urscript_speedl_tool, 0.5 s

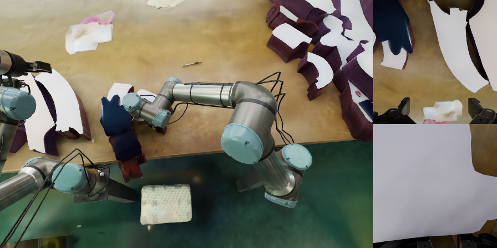R -208 1005 439, 6 99 9, 86 0 -51, 35. L -575 628 505, -5 87 49, -99 0 -11, 87. Camera 1058, -1 91 41, 100 1 0

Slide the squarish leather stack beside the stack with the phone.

speedl(in_tool([0.032, -0.013, 0.005, 0.00, -0.01, -0.05]), a=5) # right
rq_move(150) # right
speedl(in_tool([0.000, 0.000, 0.000, 0.00, 0.00, 0.00]), a=5) # left
rq_move(0) # left
